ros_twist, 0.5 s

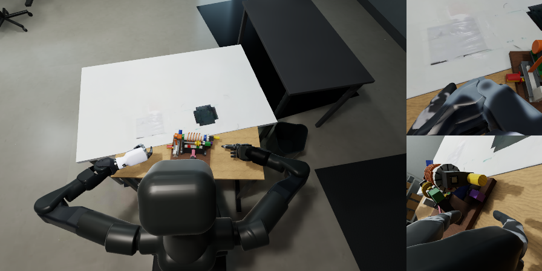R 466 -194 74, 45 82 -36, 43 -55 -72, 43, tips -23 101 165, -25 163 182, -27 98 112, -46 102 113, -63 103 107. L 430 237 156, 71 -11 -70, -12 -99 3, 48, tips 47 102 159, 50 172 163, 42 111 103, 62 113 95, 77 117 89. Camera -27 -37 1125, 47 -3 -88, -4 -100 2

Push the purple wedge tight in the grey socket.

right_twist: {linear: {x: 0.030, y: 0.029, z: -0.040}, angular: {x: -0.24, y: -0.08, z: 0.09}}
right_gripper: {position: 0.048}
right_thumb: {thumb_x: 0.000, thumb_y: 0.000, thumb_z: 0.000}
right_index: {index_x: 0.000, index_y: 0.000, index_z: 0.000}
right_middle: {middle_x: 0.000, middle_y: 0.000, middle_z: 0.000}
right_ring: {ring_x: 0.000, ring_y: 0.000, ring_z: 0.000}
right_little: {little_x: 0.000, little_y: 0.000, little_z: 0.000}
left_twist: {linear: {x: 0.000, y: 0.000, z: 0.000}, angular: {x: 0.00, y: 0.00, z: 0.00}}
left_gripper: {position: 0.052}
left_thumb: {thumb_x: 0.000, thumb_y: 0.000, thumb_z: 0.000}
left_index: {index_x: 0.000, index_y: 0.000, index_z: 0.000}
left_middle: {middle_x: 0.000, middle_y: 0.000, middle_z: 0.000}
left_ring: {ring_x: 0.000, ring_y: 0.000, ring_z: 0.000}
left_little: {little_x: 0.000, little_y: 0.000, little_z: 0.000}
